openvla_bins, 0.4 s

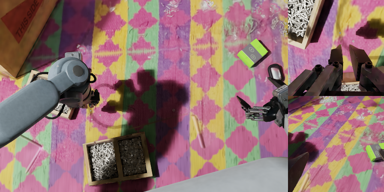R 294 -24 993, -41 -54 73, 86 -49 12, 101. L -171 33 1138, 1 26 97, 99 -10 2, 13. Camera 1183, 0 -26 -96

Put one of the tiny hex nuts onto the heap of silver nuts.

128 128 128 128 128 128 255 127 132 148 127 127 130 32
